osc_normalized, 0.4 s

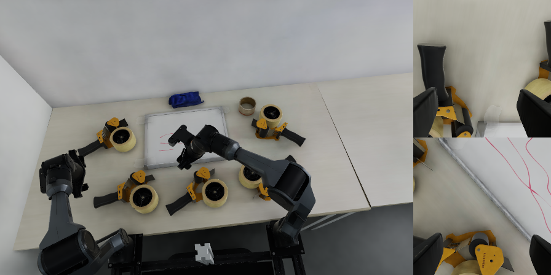R 281 22 192, 23 27 -94, 75 -66 -1, 82. L 229 414 193, 20 10 -97, 96 18 22, 73. Camera -114 -22 1001, 50 -3 -87, -9 -100 -2

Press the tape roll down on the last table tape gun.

done
